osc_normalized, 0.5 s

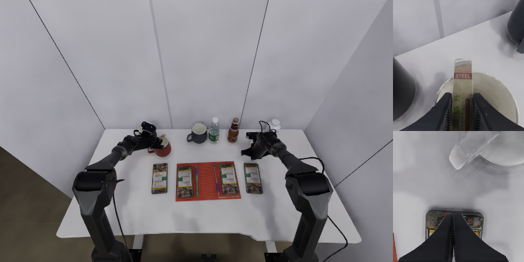R 435 -248 60, 22 0 -97, 1 -100 0, 0. L 511 230 94, 65 -35 -68, -47 -88 1, 19. Camera -87 7 853, 66 3 -75, 2 -100 -2

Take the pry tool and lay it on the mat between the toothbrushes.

[0.000, 0.000, 0.000, 0.000, 0.000, 0.000, 1.00, -0.142, -0.001, 0.237, -0.016, 0.297, 0.128, 0.88]
